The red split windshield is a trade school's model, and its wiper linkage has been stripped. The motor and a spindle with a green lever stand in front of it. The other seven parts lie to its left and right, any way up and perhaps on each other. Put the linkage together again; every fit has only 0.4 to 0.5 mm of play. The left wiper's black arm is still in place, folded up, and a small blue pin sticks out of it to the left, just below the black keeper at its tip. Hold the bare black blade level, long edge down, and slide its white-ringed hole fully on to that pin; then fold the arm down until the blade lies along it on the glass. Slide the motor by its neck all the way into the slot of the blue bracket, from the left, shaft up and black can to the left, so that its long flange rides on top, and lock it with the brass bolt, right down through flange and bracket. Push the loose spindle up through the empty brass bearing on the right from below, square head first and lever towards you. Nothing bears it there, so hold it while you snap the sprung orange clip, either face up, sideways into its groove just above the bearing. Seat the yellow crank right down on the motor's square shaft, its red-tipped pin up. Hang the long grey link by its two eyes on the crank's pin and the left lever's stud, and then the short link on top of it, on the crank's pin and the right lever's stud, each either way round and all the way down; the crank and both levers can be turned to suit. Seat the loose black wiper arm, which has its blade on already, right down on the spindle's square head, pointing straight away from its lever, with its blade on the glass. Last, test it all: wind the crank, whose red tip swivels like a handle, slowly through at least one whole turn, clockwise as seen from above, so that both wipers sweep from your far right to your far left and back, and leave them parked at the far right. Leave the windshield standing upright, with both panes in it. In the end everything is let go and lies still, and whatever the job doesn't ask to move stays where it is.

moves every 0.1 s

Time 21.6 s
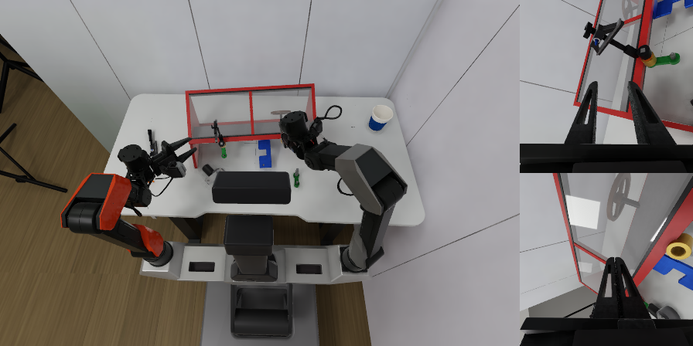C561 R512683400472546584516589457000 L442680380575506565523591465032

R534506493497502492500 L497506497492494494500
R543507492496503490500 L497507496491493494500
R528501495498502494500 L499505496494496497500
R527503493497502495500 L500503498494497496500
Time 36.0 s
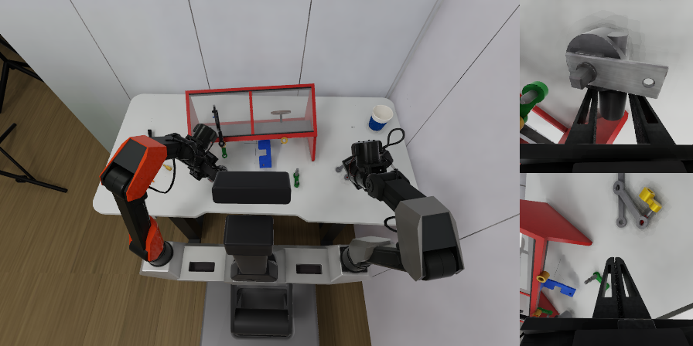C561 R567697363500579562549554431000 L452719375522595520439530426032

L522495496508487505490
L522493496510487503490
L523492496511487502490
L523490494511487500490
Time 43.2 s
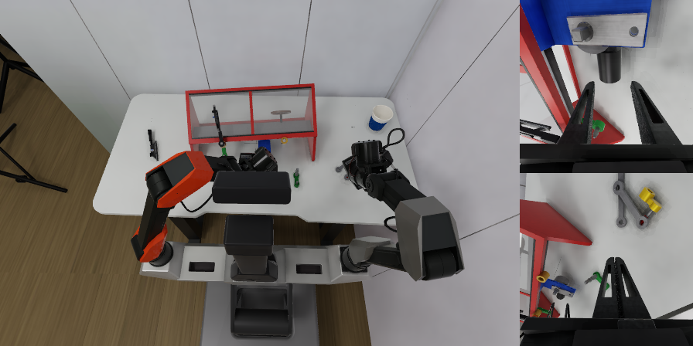C561 R567697363500579562549554431000 L483713381505568573496573432039

L465506489493501510500
L465506487492502511500
L466504487492502510500
L466503486492502509500
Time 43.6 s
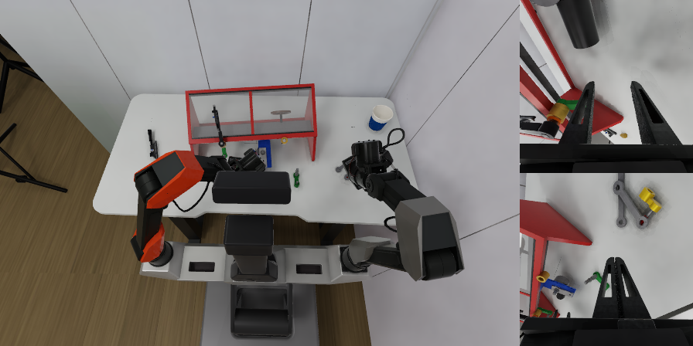C561 R567697363500579562549554431000 L471715377497575566483565426039

L464504484491502510500
L465503484491501510500
L465503486491501510500
L463503488491502510500
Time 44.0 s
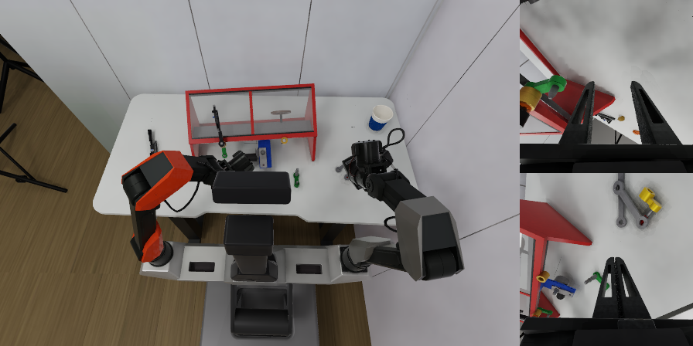C561 R567697363500579562549554431000 L458716371488581557472552420039

L466503490492502509500
L465503494492502509500
L462503497491503511500
L467502499492501509500
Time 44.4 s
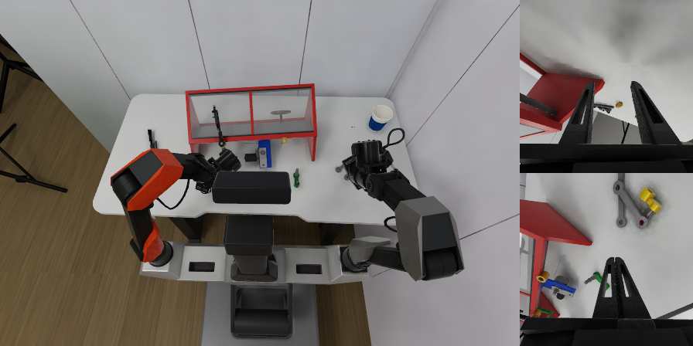C561 R567697363500579562549554431000 L446717370480584550462540417039

L468502503492501508500
L465503507491503510500
L466503507492501509500
L467502509492501508500
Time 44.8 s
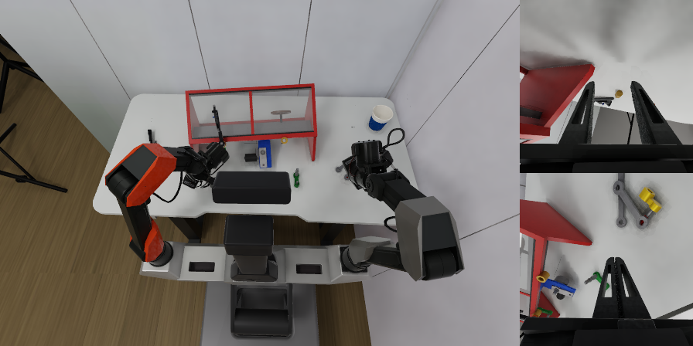C561 R567697363500579562549554431000 L434718372471586543454527415039

L466502512491503508500
L466503513492502507500
L478502509495500504500
L482502505496500503500
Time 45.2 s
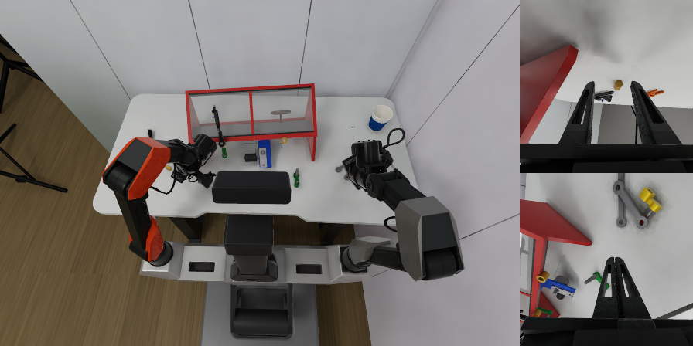C561 R567697363500579562549554431000 L423718377464586535449513415039

L483501505496502503500
L481501504495501503500
L484502503496500502500
L488502503497500502500
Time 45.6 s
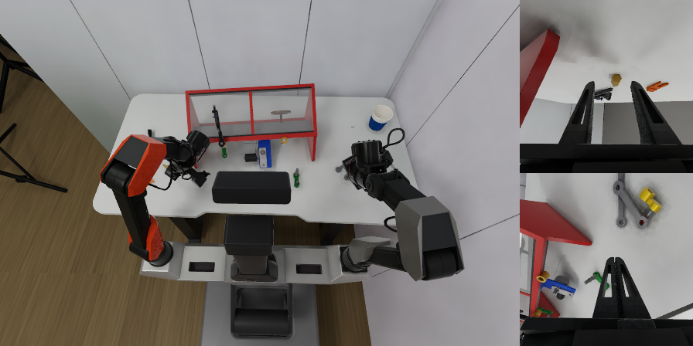C561 R567697363500579562549554431000 L417719379461586531446506416039

L490502502
L491501502498500501500
L491501502497500501500
L491501502497500502500
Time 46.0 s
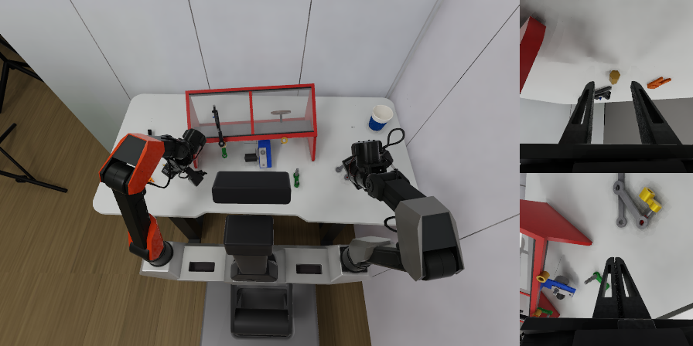C561 R567697363500579562549554431000 L414719380460586530445503417039

L491501502
L494501500
L497501499
hold
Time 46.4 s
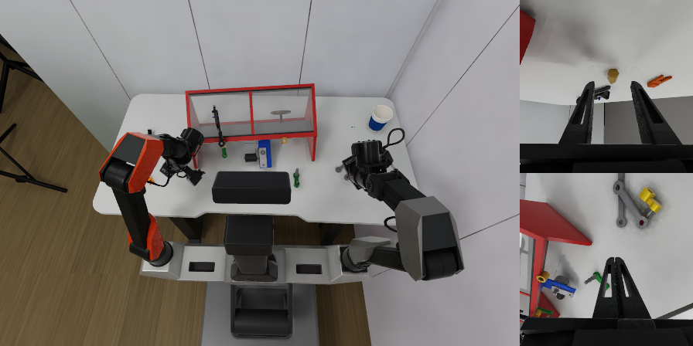C561 R567697363500579562549554431000 L412719380459587528445501417039

hold
L496506501499500500487
L493509502499500501487
L492511501499500501493
